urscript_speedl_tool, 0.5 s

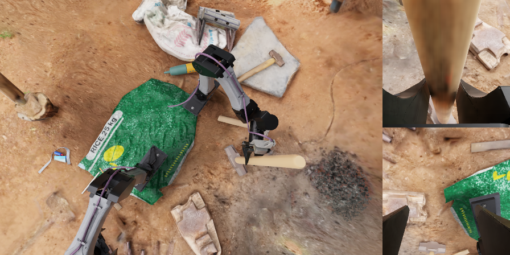R -326 847 -304, -16 98 -12, -60 0 80, 87. L 253 861 -1, -10 16 -98, -100 -3 9, 30. Camera 1160, 0 98 17, 100 0 0

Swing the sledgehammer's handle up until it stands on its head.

speedl(in_tool([0.000, 0.001, 0.000, -0.01, 0.00, 0.00]), a=5) # right
rq_move(0) # right
speedl(in_tool([-0.001, -0.014, -0.012, -0.03, 0.05, -0.05]), a=5) # left
rq_move(255) # left
